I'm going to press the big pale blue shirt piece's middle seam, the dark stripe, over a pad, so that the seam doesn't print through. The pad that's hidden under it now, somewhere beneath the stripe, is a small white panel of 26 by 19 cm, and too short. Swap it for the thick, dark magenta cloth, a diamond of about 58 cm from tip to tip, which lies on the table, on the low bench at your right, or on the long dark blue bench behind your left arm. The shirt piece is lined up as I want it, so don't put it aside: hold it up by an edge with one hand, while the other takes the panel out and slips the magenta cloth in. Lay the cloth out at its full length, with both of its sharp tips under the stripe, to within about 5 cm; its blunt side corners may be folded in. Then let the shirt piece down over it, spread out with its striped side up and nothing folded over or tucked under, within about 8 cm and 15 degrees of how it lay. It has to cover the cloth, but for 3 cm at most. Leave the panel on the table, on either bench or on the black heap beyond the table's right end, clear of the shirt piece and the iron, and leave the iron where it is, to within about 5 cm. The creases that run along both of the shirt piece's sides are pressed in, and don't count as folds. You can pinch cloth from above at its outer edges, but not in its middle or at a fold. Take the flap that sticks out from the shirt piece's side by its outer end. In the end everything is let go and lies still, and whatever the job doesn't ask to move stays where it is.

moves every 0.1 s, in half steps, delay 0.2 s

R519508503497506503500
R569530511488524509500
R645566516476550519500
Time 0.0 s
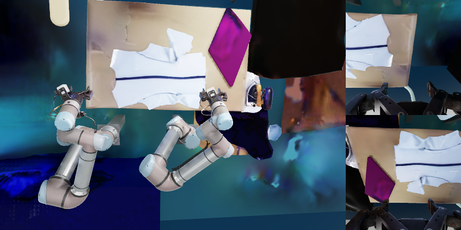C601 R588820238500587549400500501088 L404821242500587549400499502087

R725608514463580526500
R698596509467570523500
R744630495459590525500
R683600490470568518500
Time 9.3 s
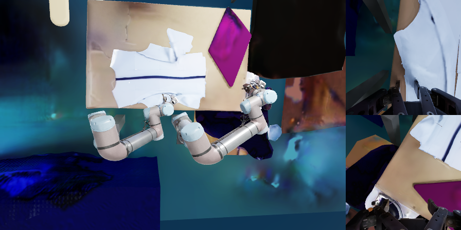C601 R664870227500600500452500588088 L528925203500600500494500600027

L500500500500500500490
L500500500500500500490
L500500500500500500490
hold
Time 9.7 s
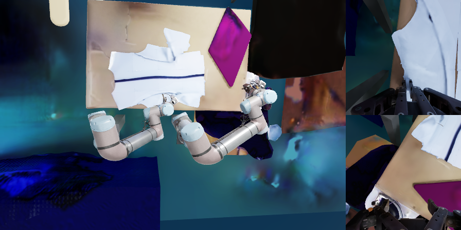C601 R664870227500600500452500588088 L528925203500600500494500600009

hold
hold
hold
hold
hold
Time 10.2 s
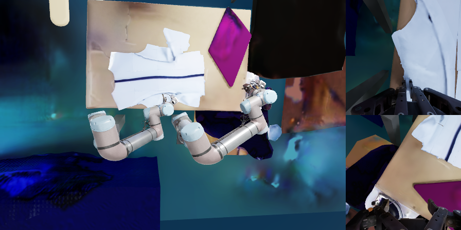C601 R664870227500600500452500588088 L528925203500600500494500600009

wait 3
L503488505
L514458521
L526408543
L532348570
L530292591
L515246606
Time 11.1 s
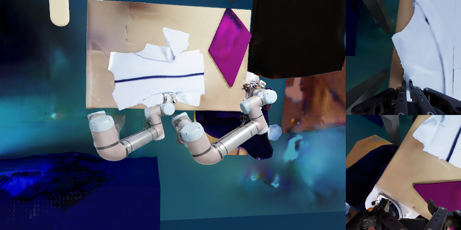C601 R664870227500600500452500588088 L529921205500600500494500600009

L505290583
L486276582
L467278573
L457284565
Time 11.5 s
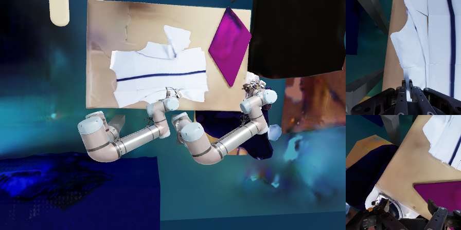C601 R664870227500600500452500588088 L532896216500600500494500600009

L456318553
L466372536
L476420521
L486456512
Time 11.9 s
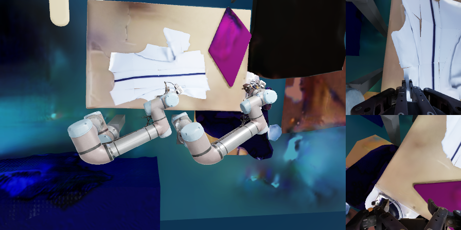C601 R664870227500600500452500588088 L528871224500600500494500600009

L493476506
L497486505
L499492502
L499494502
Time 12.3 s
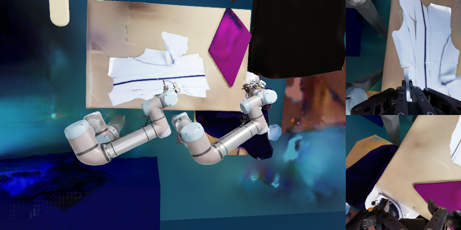C601 R664870227500600500452500588088 L526865225500600500494500600009

hold
hold
hold
hold
